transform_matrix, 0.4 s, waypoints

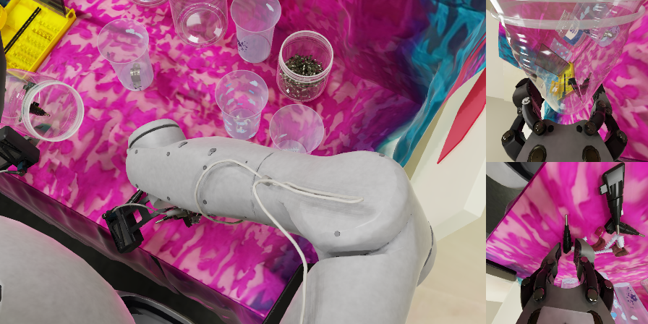R 292 17 16, 0 0 -100, 57 82 0, 24. L 298 325 104, 99 9 -10, -3 -59 -81, 98. Camera 136 -182 946, 28 15 -95, 48 -88 0
right matrix: -0.821 0.571 0.002 0.292 0.571 0.821 0.001 0.017 -0.001 0.002 -1.000 0.016; gripper: 0.024
left matrix: 0.128 -0.031 0.991 0.298 -0.806 -0.586 0.086 0.325 0.578 -0.810 -0.100 0.104; gripper: 0.098

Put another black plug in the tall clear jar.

right matrix: -0.821 0.571 0.000 0.291 0.571 0.821 0.002 0.018 0.001 0.002 -1.000 0.015; gripper: 0.015
left matrix: 0.128 -0.031 0.991 0.298 -0.805 -0.587 0.086 0.325 0.579 -0.809 -0.100 0.104; gripper: 0.057
